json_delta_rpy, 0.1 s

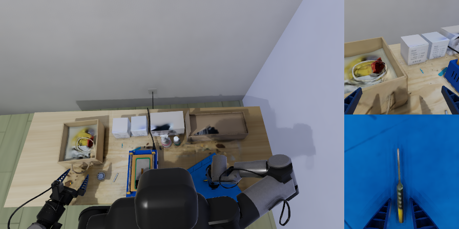R 190 -262 15, 0 0 -100, -100 -4 0, 24. L 242 421 196, 91 -34 -25, -34 -94 3, 101. Camera 32 -46 1205, 45 -3 -89, -7 -100 -1

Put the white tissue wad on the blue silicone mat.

{"right": {"position": {"x": 1.2, "y": 1.1, "z": 2.2}, "rotation": {"roll": 0.0, "pitch": -0.2, "yaw": 0.2}, "grip": 0.25}}
